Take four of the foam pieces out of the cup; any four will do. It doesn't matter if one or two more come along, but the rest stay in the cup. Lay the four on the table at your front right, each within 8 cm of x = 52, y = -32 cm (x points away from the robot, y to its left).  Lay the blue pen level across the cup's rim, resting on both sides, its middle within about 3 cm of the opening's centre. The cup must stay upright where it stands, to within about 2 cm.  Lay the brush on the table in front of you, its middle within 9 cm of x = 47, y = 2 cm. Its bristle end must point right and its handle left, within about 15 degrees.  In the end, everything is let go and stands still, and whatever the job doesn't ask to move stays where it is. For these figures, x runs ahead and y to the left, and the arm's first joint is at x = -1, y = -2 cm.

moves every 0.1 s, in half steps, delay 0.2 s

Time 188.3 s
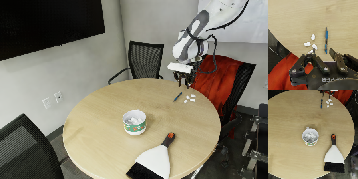C529 R570631468502600500426501567054e604495379

R481528541499490503500
R481526541499490503500
R483526540498490504500
R485524536498492504500
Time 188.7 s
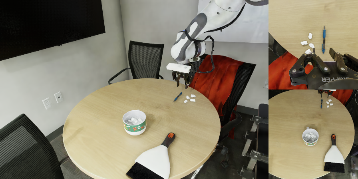C529 R569632472502600500423501564054e604498382

R486524530499494503500
R490522525
R490520521
R490520518
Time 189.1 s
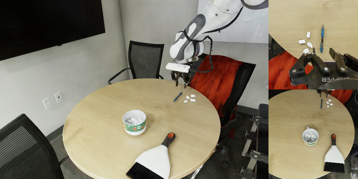C529 R568633474501600500422501563054e604501383

R492518517
R494518516
R496512512
R495506508
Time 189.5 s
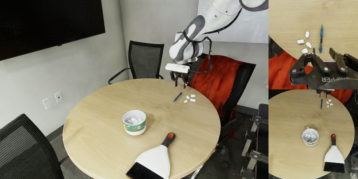C529 R567634475501600500421501562054e604502384

R497500502
R497496499
R498496497
R501496497
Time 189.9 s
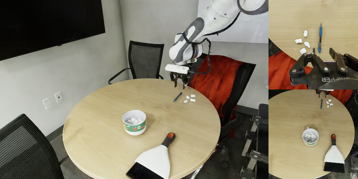C529 R567636477500600500421500561054e604505386

R502498496
R502498496
R502498496
R502498496
R502498496
R502498496
R491520487500500500482
R483538477500500500482
R482542479500500500485
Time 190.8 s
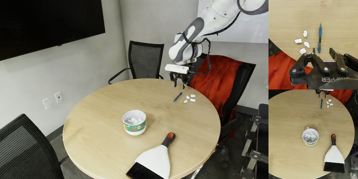C529 R566636477500600500421500561052e604505386

R479550482503500501495
R481550489
R481546496506502501500
R486544500506504501500
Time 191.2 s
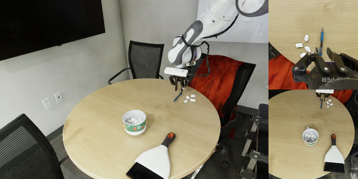C529 R564641473501600497420502560035e603506386

R487538506507504503500
R488530510507504503500
R489528512507506503500
R488526515507506503500
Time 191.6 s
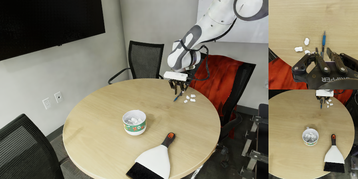C529 R564646470502600497419503559035e602509386

R488528515508506505500
R486524516508506505500
R486524516508506505500
R486524516507506503500
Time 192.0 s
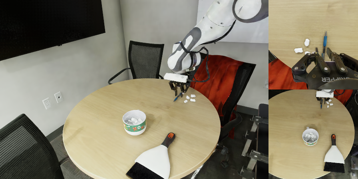C529 R564648470502600497419503559035e602510386

R486520516507506503500
R486516516507506503500
R486514516508506505500
R486512516508506505500
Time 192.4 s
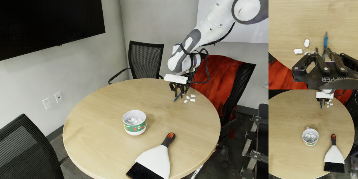C529 R564650470502600497419503559035e601511387

R486512516506506506500
R488512515505506504500
R489510512505504504500
R492508510
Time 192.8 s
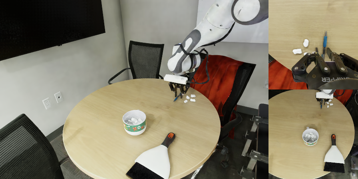C529 R564650471501600498419502559035e601512387

R494504506
R497502502
hold
hold
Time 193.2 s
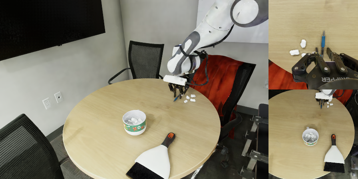C529 R563652472500600500420500560035e601513387

hold
hold
hold
R501498497499500498464
R502498499499500498464
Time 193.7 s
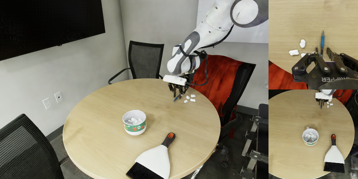C529 R562651472500600500420500561035e601513387

R501498497499500498467
R502498499499500498478
R502498499499500498488
R502498499499500498490
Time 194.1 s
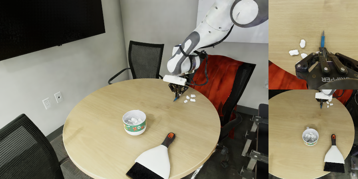C529 R562651472500600500420500561011e601513387

R503498498499500498490
R503498498499500498490
R503498498
R503498498
R503498498
hold
R503450501
R503402501
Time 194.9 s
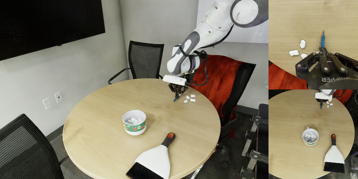C529 R562651472500600500421500561010e601513387

R494360490
R488334477
R468342442
R453362416
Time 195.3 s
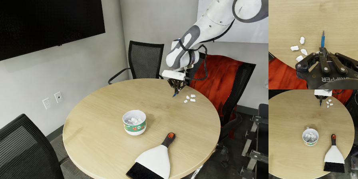C529 R561641474500600500421500561010e601508385

R445408402
R445446400
R450474406
R472490430
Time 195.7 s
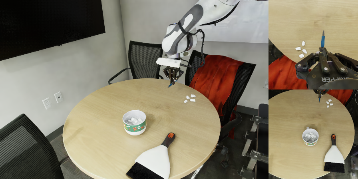C529 R551621466499600500421499561010e601495377

R472494437
R467494441
R456492435
R463490445
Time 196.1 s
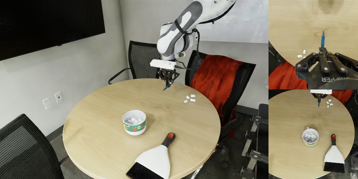C529 R542620455500600499421501561010e598492371

R458490442
R457490440
R450492432
R460492445
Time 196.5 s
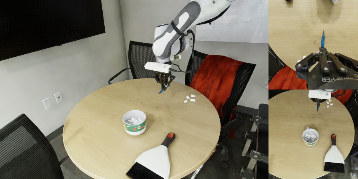C529 R534619447501600498421502561010e595491367

R456492443
R455492441
R446492435
R456494445
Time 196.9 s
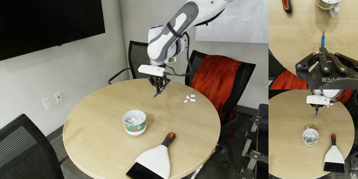C529 R526619439501600499421502561010e592491363

R452494443
R447494444
R440494439
R450494451
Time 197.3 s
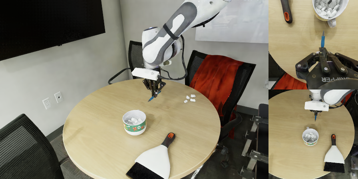C529 R518619430501600499421502561010e590491360

R446494449
R443496448
R435498442
R447502454
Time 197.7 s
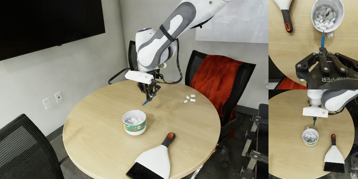C529 R510618421501600499421501561010e588491356

R441506452
R440508451
R432508446
R443508458
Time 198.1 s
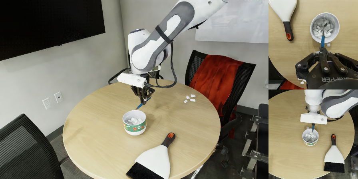C529 R502617412500600499421501561010e585492352

R446518463
R453528471
R458534475
R460534478
